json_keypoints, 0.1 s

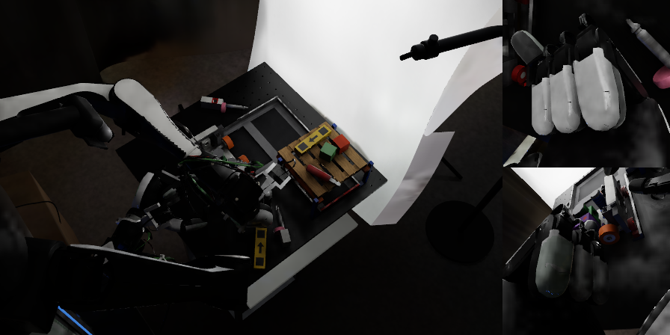R 289 -50 77, 74 -39 -55, -56 -81 -17, 87, tips 32 127 72, 34 14 80, 23 74 6, 39 72 -7, 54 70 -20. L 401 -68 68, 8 94 -34, 1 -34 -94, 31, tips 36 -103 74, 36 -45 77, 19 -74 13, 34 -73 -1, 48 -73 -14. Camera 27 -540 1142, 33 39 -86, 76 -65 0
{"right": {"points": [200.0, -3.0, 142.8, 318.3, -7.0, 85.9, 258.8, -93.8, 68.3], "thumb": [32.1, 126.7, 71.9], "index": [34.1, 13.8, 79.8], "middle": [23.1, 74.3, 5.9], "ring": [38.7, 72.3, -6.8], "little": [54.2, 70.4, -19.5]}, "left": {"points": [390.7, -180.2, 108.6, 400.7, -76.3, 44.0, 400.3, -58.9, 92.5], "thumb": [35.6, -102.5, 74.3], "index": [35.7, -44.8, 77.1], "middle": [19.3, -73.6, 13.4], "ring": [34.1, -73.3, -0.5], "little": [48.4, -72.9, -14.4]}}

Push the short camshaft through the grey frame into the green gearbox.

{"right": {"points": [200.1, -2.9, 142.9, 320.0, -4.6, 86.6, 257.4, -95.9, 68.0], "thumb": [32.1, 126.6, 72.0], "index": [34.2, 14.1, 79.8]}, "left": {"points": [389.2, -182.5, 110.2, 398.8, -79.6, 42.6, 398.7, -60.1, 97.1], "thumb": [35.7, -102.0, 74.2], "index": [35.7, -45.2, 77.0], "ring": [34.0, -73.3, -0.6]}}
